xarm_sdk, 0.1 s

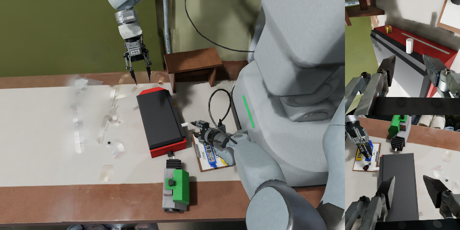R 456 -100 334, -12 57 -82, 98 20 0, 49. L 265 16 142, 38 -67 -63, -13 64 -76, 46. Camera 379 439 911, -3 -54 -84, -100 8 -1
right.set_servo_cartesian([456.4, -99.6, 334.1, -179.8, -35.3, 101.4])
right.set_gripper_position(412)
left.set_servo_cartesian([264.8, 16.2, 141.6, -130.0, 8.8, -158.0])
left.set_gripper_position(382)

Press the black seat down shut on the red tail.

right.set_servo_cartesian([456.5, -99.6, 334.2, -179.9, -35.3, 101.4])
right.set_gripper_position(415)
left.set_servo_cartesian([263.5, 13.9, 158.9, -129.1, 8.8, -158.1])
left.set_gripper_position(385)
